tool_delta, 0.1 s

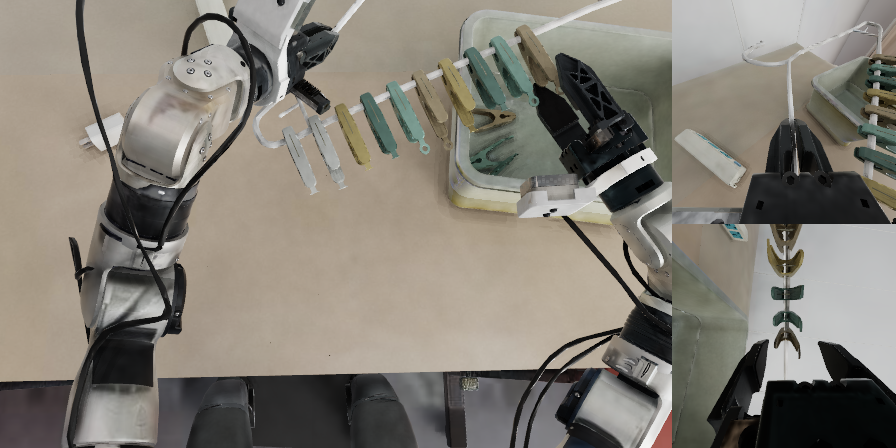R 221 470 256, -48 2 88, -13 -99 -5, 58. L 12 493 312, 60 48 64, 76 -8 -65, 6. Camera 701, 4 97 24, 100 -4 0

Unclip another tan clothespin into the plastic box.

R499494511502499501458 L500500500500500500494
